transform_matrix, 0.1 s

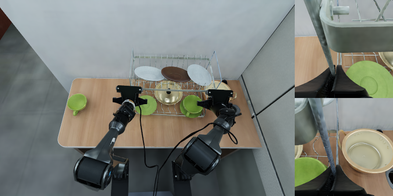R 316 -298 161, 77 -3 -64, -5 -100 -1, 4. L 327 104 163, 76 -4 -64, -5 -100 1, 4. Camera -141 29 936, 51 -1 -86, 1 -100 1
right matrix: 0.640 -0.045 0.767 0.316 -0.033 -0.999 -0.031 -0.298 0.767 -0.005 -0.641 0.161; gripper: 0.004
left matrix: 0.644 -0.045 0.763 0.327 -0.024 -0.999 -0.039 0.104 0.764 0.007 -0.645 0.163; gripper: 0.004

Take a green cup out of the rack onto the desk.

right matrix: 0.648 -0.022 0.761 0.322 -0.024 -1.000 -0.008 -0.277 0.761 -0.013 -0.648 0.159; gripper: 0.000
left matrix: 0.658 -0.011 0.753 0.325 -0.008 -1.000 -0.007 0.126 0.753 -0.001 -0.659 0.160; gripper: 0.000
